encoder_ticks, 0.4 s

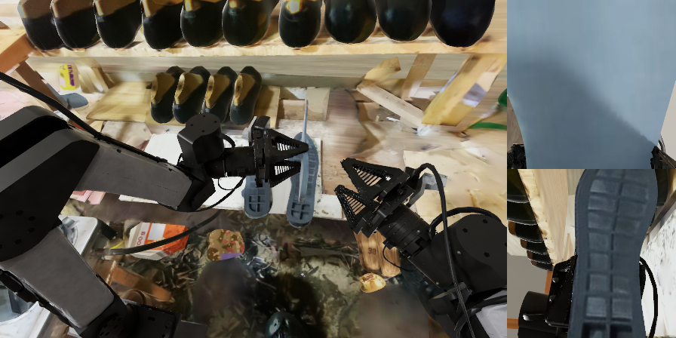R joints 34 92 15 79 -16 88, 291 -64 168, 66 75 2, 5 -2 -100, 93. L joints -24 107 40 59 49 -85, 338 18 154, 28 -96 -9, 5 -7 100, 59. Camera 42 1 556, 53 21 -82, 21 -97 -11
2432,3096,2216,2945,1872,3049,93,1778,3260,2498,2720,2607,1080,59

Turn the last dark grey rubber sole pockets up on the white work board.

2434,3092,2212,2960,1825,3053,94,1769,3255,2501,2810,2623,1062,18
